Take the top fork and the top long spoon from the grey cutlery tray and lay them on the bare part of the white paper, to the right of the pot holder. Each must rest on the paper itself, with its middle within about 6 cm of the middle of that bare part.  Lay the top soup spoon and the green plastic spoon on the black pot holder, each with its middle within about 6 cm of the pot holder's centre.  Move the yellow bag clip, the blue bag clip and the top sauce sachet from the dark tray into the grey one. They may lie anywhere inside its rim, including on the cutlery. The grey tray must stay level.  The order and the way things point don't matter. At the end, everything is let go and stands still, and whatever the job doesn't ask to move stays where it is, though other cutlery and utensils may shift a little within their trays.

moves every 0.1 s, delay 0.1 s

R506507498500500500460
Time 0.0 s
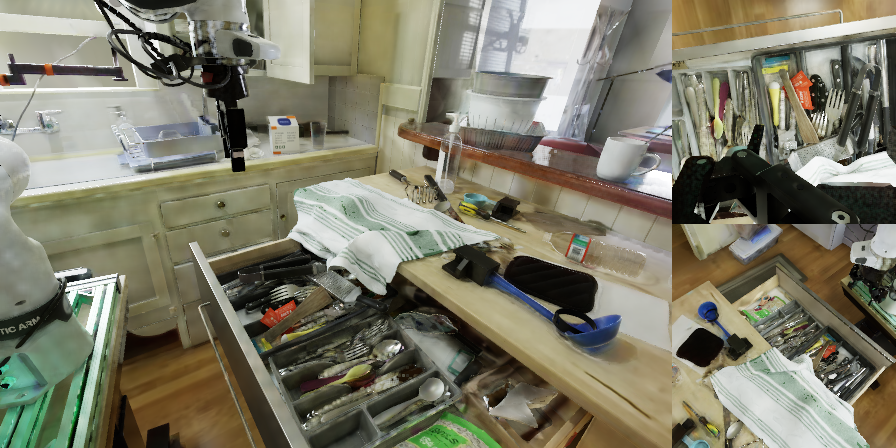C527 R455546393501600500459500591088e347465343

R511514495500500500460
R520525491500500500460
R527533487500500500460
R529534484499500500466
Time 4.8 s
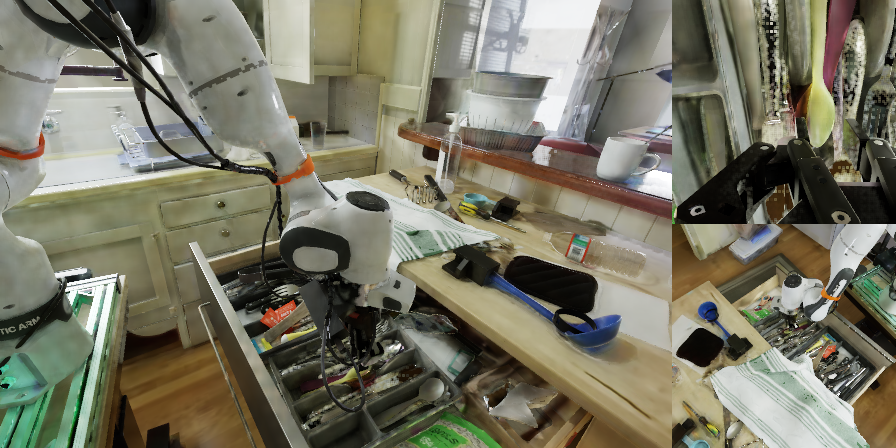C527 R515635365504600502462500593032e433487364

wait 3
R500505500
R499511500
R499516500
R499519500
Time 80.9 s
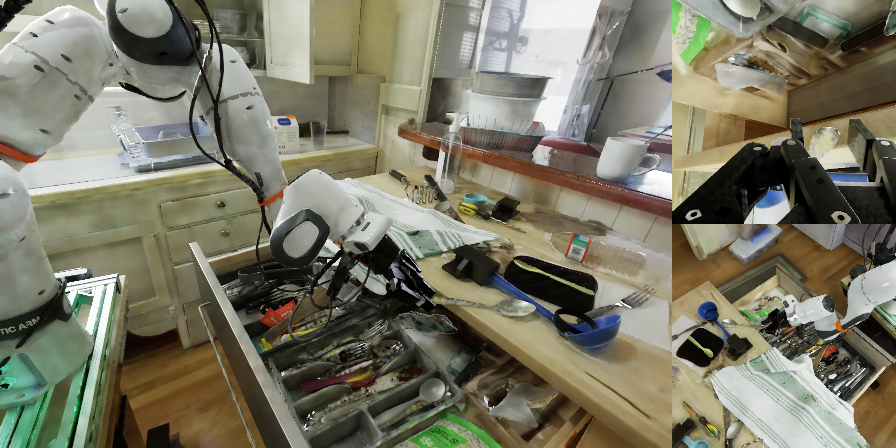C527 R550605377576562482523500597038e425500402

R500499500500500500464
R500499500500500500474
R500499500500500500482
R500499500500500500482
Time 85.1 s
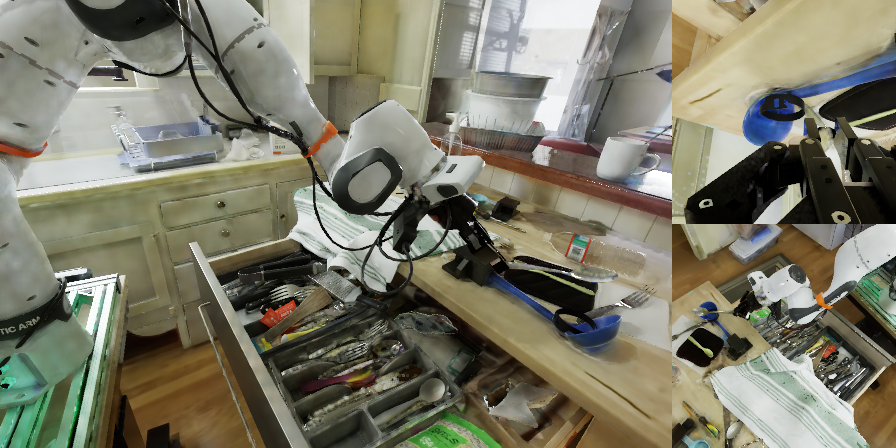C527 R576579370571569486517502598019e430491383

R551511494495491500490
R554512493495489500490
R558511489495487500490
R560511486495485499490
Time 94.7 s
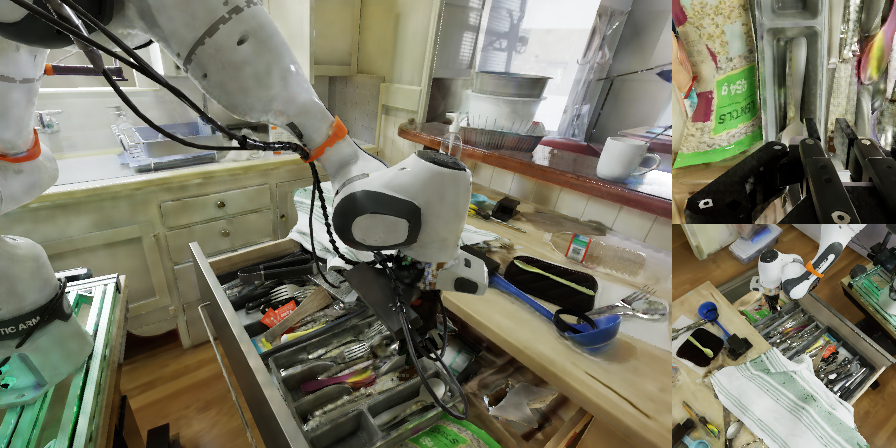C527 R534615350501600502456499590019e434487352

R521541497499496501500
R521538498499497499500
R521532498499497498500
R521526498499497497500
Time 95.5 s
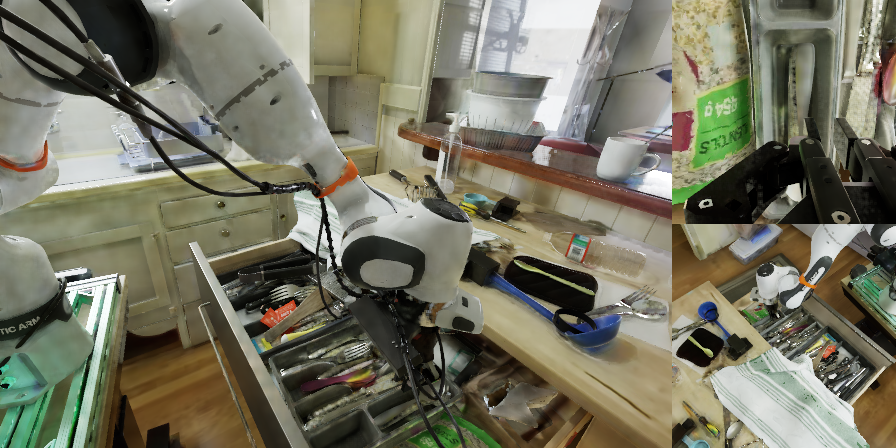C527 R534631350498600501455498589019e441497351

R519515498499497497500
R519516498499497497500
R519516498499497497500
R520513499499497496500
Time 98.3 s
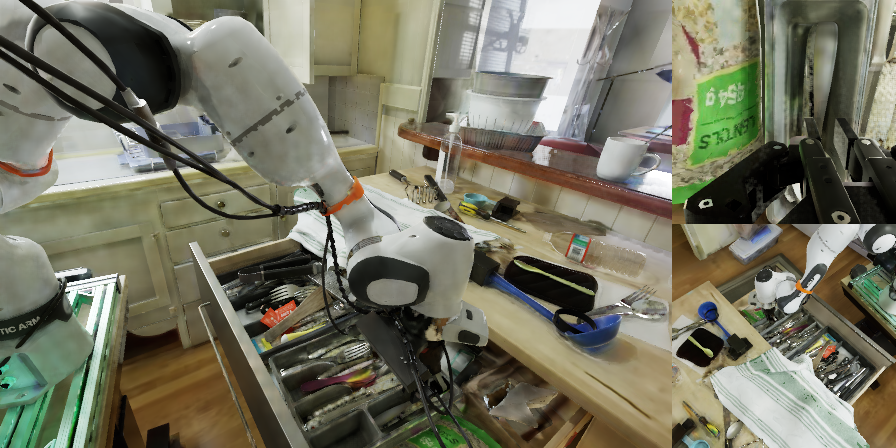C527 R539638350500600500452500588019e445503351

R503516502
R504514501
R504512501
R504513502
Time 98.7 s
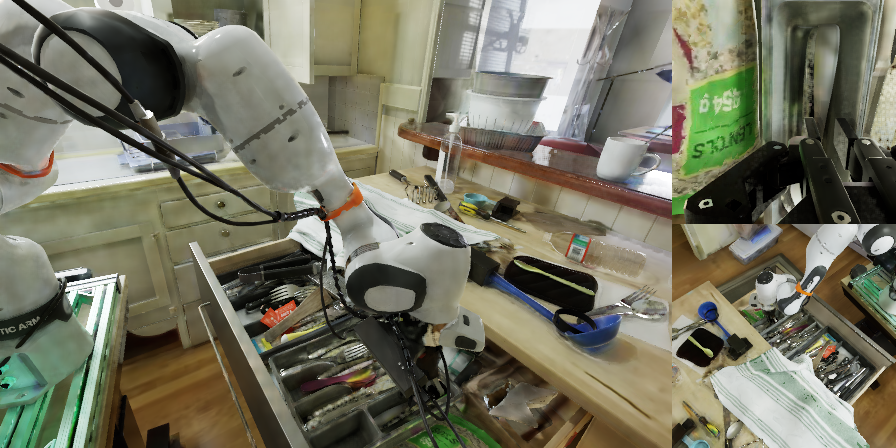C527 R539641350500600500452500588019e446504351

R504513502
R504514502
R505514502
R505514503
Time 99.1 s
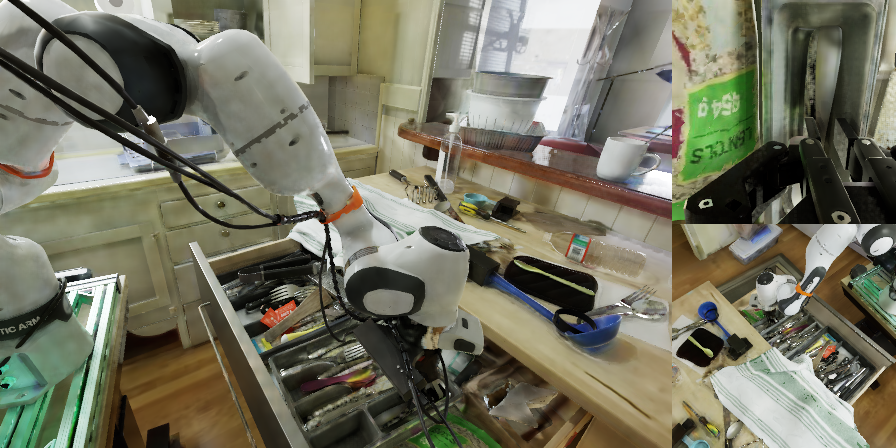C527 R538642350500600500452500588019e446505351

R505512503
R506510503
R506509503
R506508503
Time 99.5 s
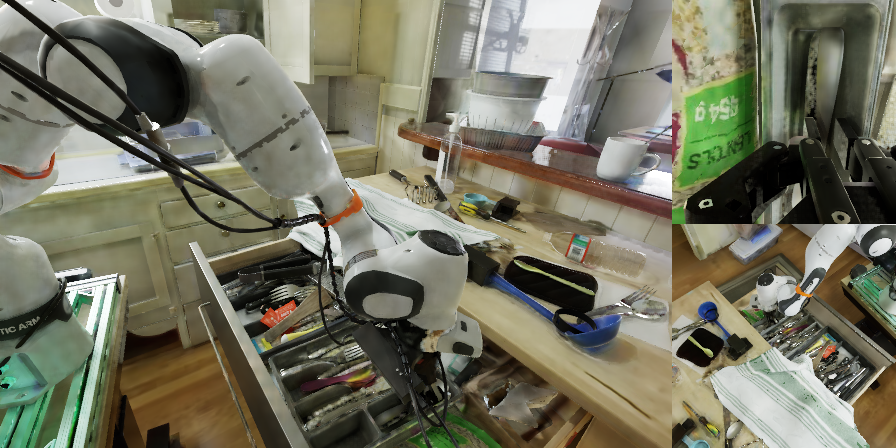C527 R538644349500600500452500588019e447506351

R506507503
R505507503
R504505502
R502503501
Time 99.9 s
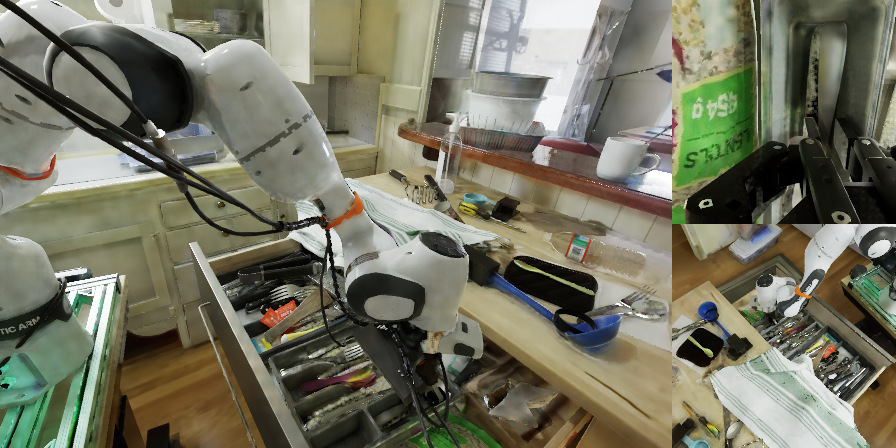C527 R539645350501600500452500588019e447507352

R500503501
R499503501
R499503501
R498503501
R498503501
R498503501
R498503501
R498503501
R498502501
R498502501
R498502501
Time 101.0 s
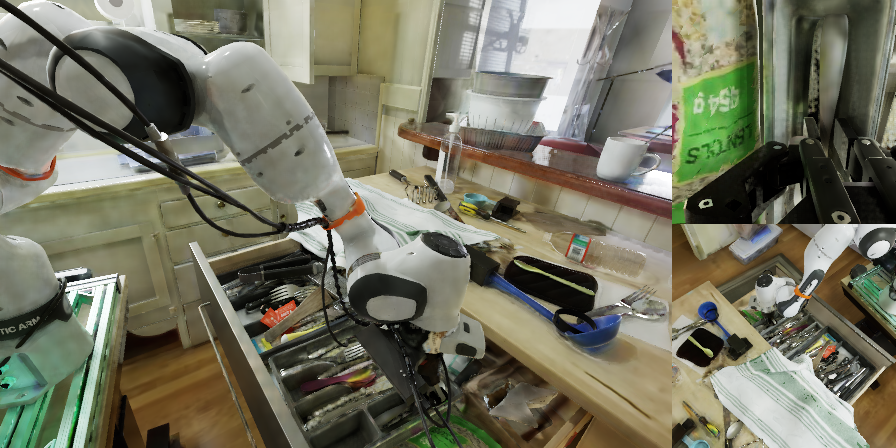C527 R540645350501600500452500588019e447508352

R498502501
R498502501500500501481
R498502501500500501481
R498502501500500501483
R498502501500500501484
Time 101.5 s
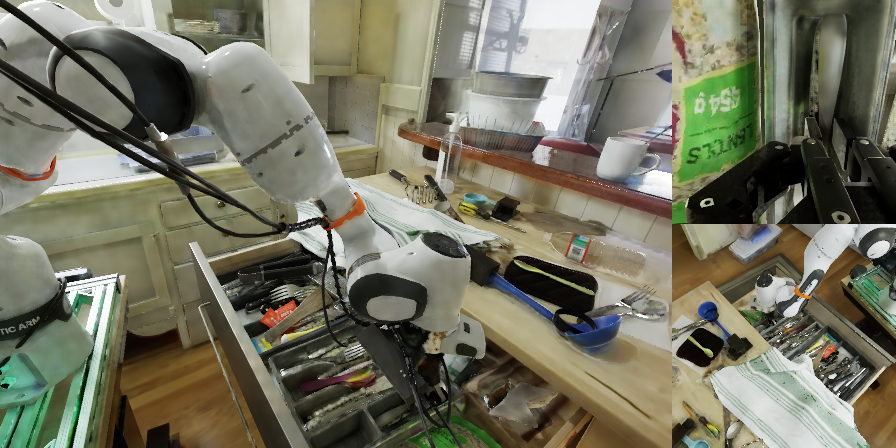C527 R540645350501600500453500588017e447507352

R498502501500500501484
R498502501
R498502501
R498502501
R498502501
R498498502
R498493502
R499486502
R500478503
R501467503
R502455504
R501456503
R499462500
R496471499
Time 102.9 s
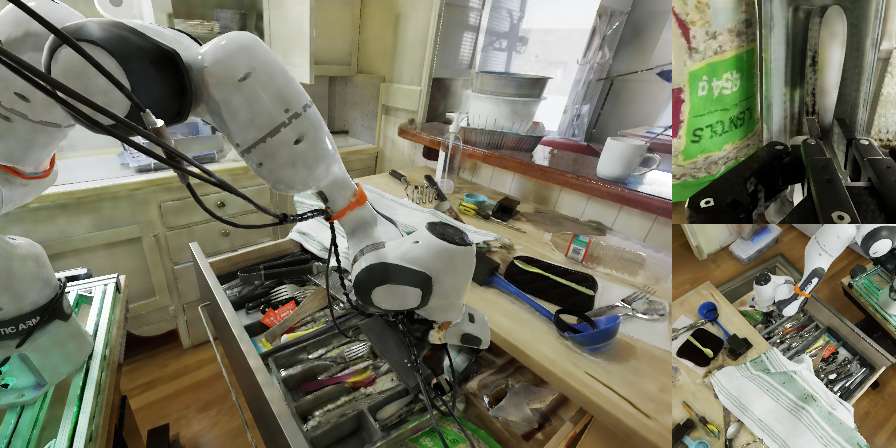C527 R542640351501600500452500588017e447506352

R495478498
R494481498
R494481498
R495482498
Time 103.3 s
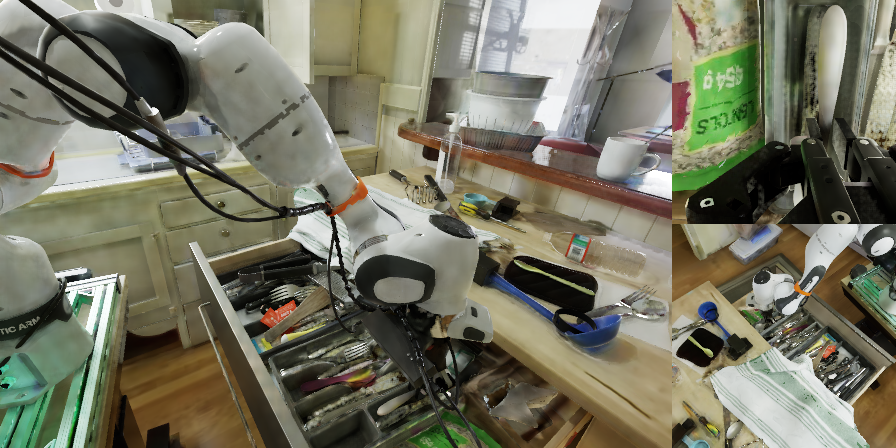C527 R542638351501600500452500588017e446504352

R495486498
R495491498
R496497498
R497502498
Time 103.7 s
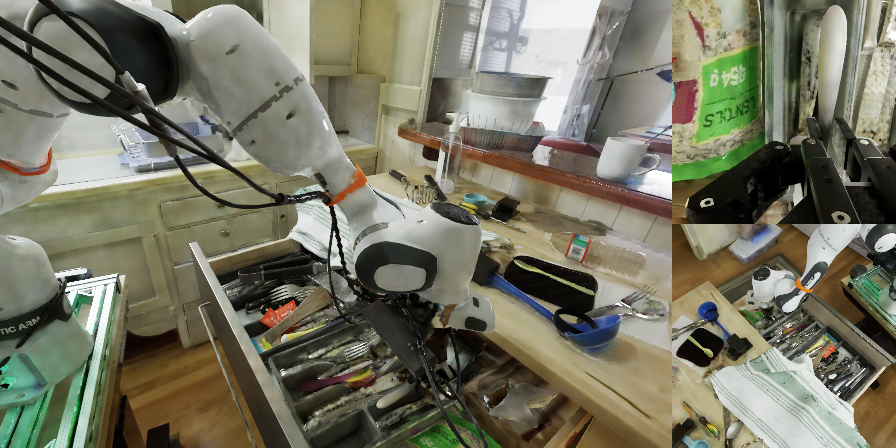C527 R541633351500600500452500588017e444501352

R499504498
R502503499
R504502500
R504501500
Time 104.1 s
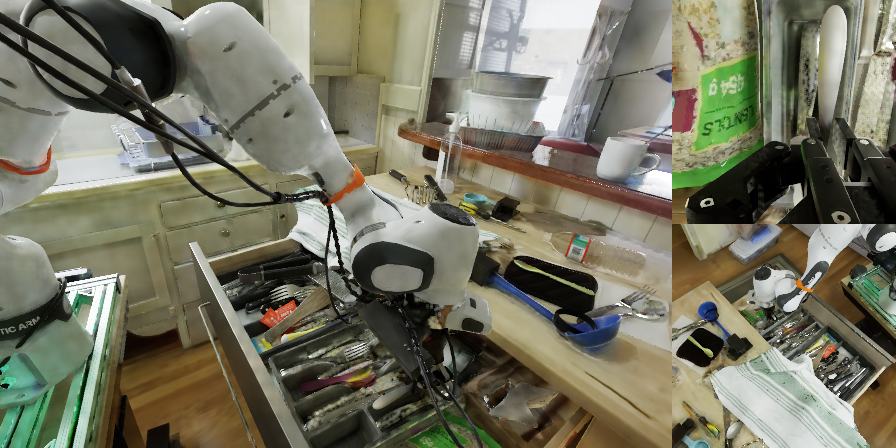C527 R540633351499600500453500588017e444500352

R504501500
R504501500
R504501500
R504501500
R504501500
R503502500
R503502500
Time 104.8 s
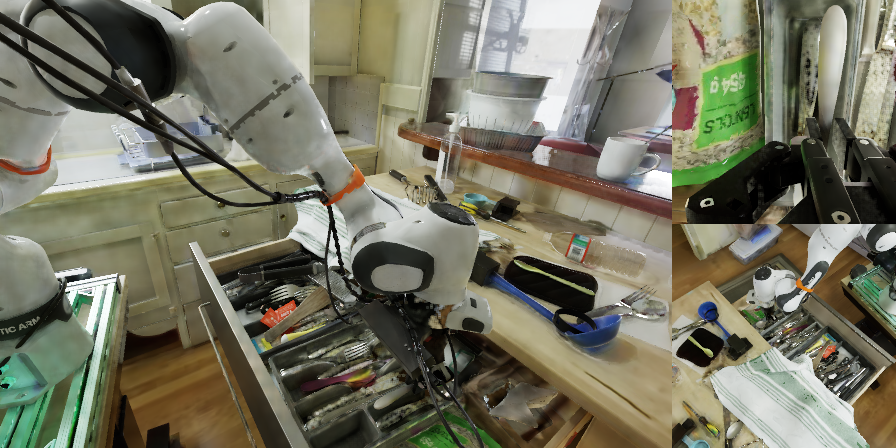C527 R540633351500600500453500588017e444501352

R502502500
R502502500
R502502500
R501502500
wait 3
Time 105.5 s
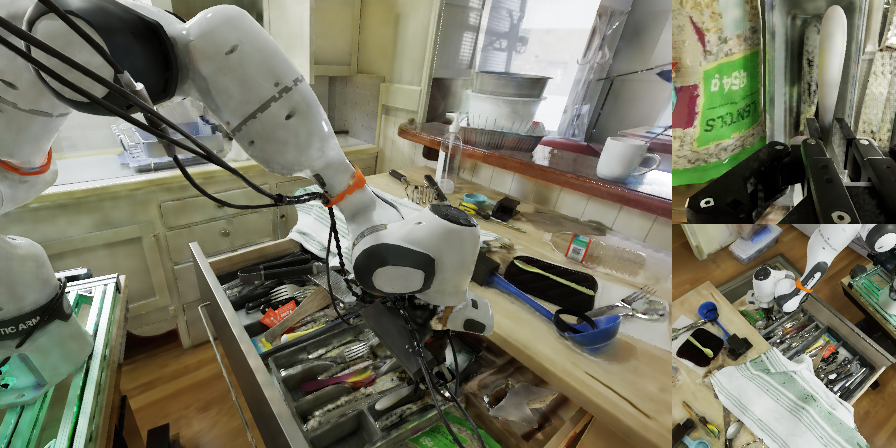C527 R541634351500600500453500588017e444501352

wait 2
R500489501500497498490
R500479501500494497490
R499457501499487494490
R496437501498482492490
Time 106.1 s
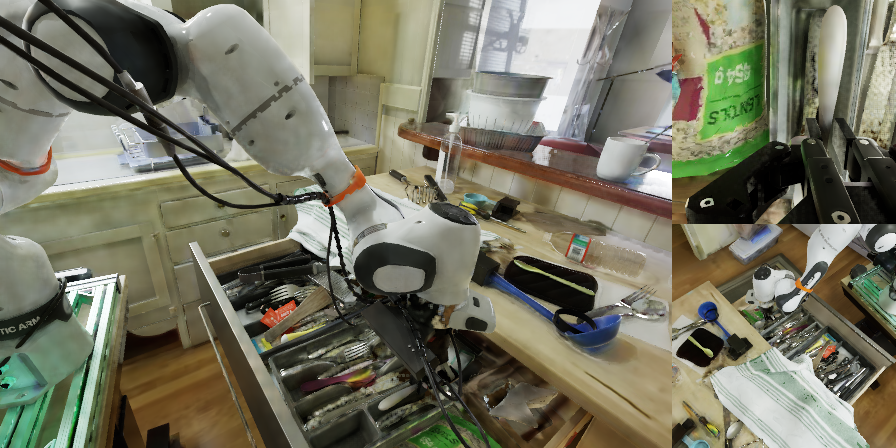C527 R542632351503600500451501587017e443500352

R491421501497479491490
R485413500496477490490
R486414502496476490490
R488420503496475490490
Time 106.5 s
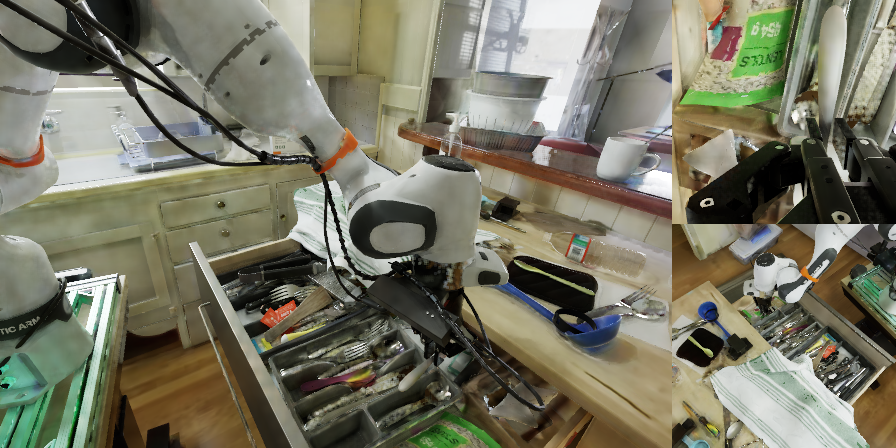C527 R546612351513599500436509576017e436490352

R492437506495476490490
R496453507495476491490
R500468509495476490490
R504476510495475490490
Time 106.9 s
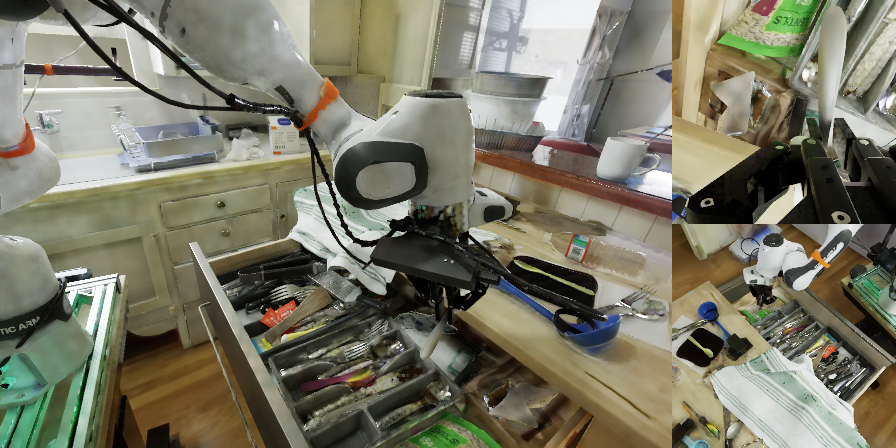C527 R549592353524597502422518560017e427480351

R509480510495475489490
R512481511495474489490
R515481513495474488490
R518483515495474488490
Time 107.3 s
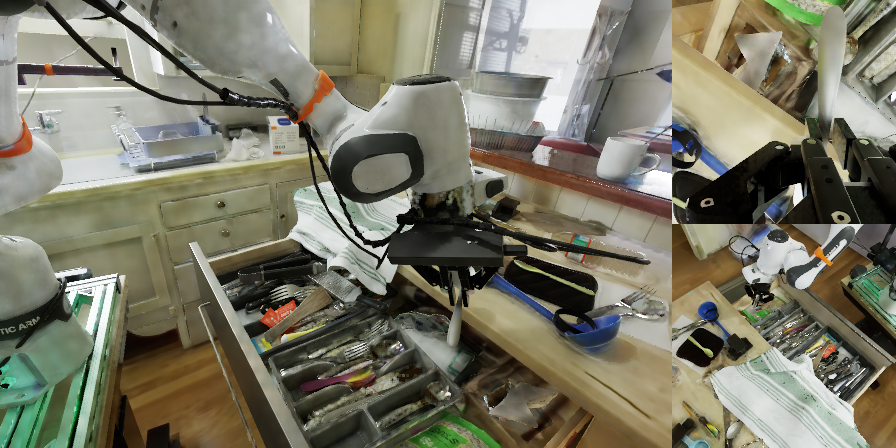C527 R555586356535594505413530539017e425479349

R521485517495474488490
R524489519496475489490
R528491520497475489490
R532493521497475488490
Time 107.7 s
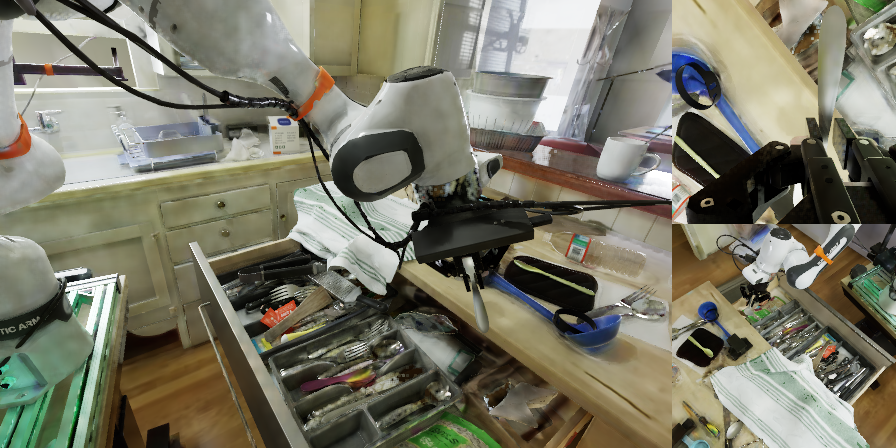C527 R561581360544589510411542515017e426480347

R538494523498476488490
R542495525498478489490
R533497520499484492490
R536498522500485493490
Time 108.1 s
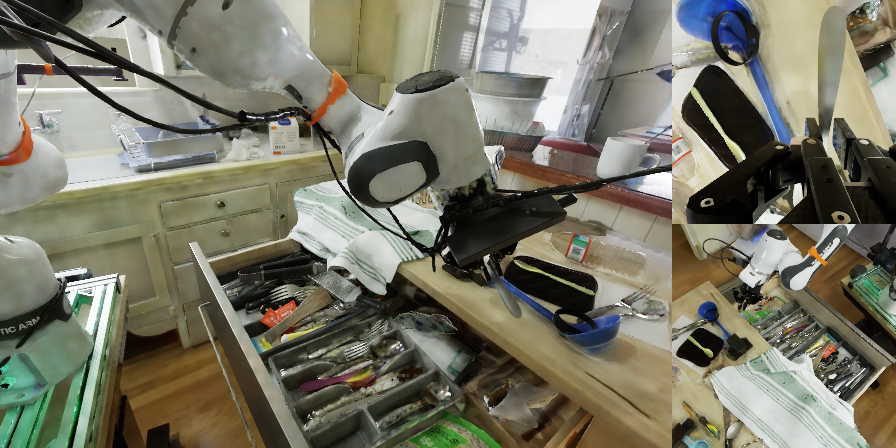C527 R570579365550585518414551495017e431485344

R539499524499485493490
R545499527499483492490
R535501522499487494490
R536504523498487495490
